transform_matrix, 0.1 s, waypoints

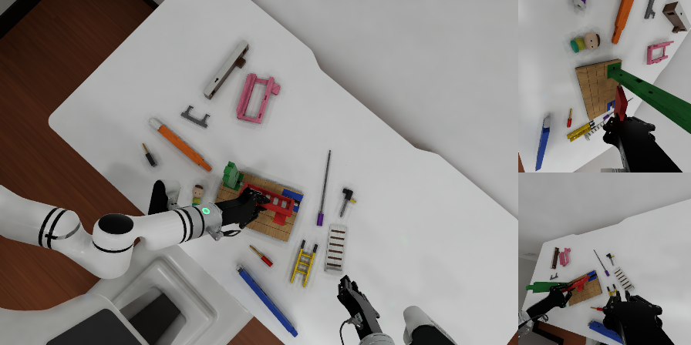R 343 -231 166, 32 37 -87, 7 -93 -37, 17. L 345 -3 99, 60 -36 -71, 80 33 50, 14. Camera 319 -14 843, 9 9 -99, 68 -73 0
right matrix: 0.944 0.073 0.323 0.343 -0.055 -0.927 0.370 -0.231 0.327 -0.367 -0.871 0.166; gripper: 0.017
left matrix: -0.056 0.799 0.599 0.345 0.871 0.332 -0.362 -0.003 -0.488 0.502 -0.714 0.099; gripper: 0.014

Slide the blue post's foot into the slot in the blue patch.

right matrix: 0.945 0.059 0.322 0.341 -0.067 -0.928 0.367 -0.232 0.321 -0.368 -0.873 0.164
left matrix: -0.063 0.799 0.598 0.344 0.872 0.335 -0.357 -0.001 -0.486 0.499 -0.718 0.098; gripper: 0.000
